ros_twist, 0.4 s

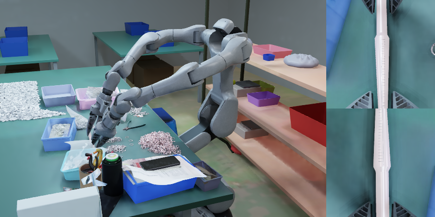R 725 -113 25, 42 6 -90, 91 -1 42, 23. L 730 33 23, 36 -46 -81, -91 2 -42, 21. Camera 962 1686 821, -32 -88 -34, -94 34 0

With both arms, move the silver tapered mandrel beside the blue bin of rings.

right_twist: {linear: {x: -0.006, y: -0.001, z: 0.012}, angular: {x: 0.00, y: 0.00, z: 0.00}}
right_gripper: {position: 0.024}
left_twist: {linear: {x: -0.007, y: 0.007, z: 0.010}, angular: {x: 0.00, y: 0.00, z: 0.00}}
left_gripper: {position: 0.021}
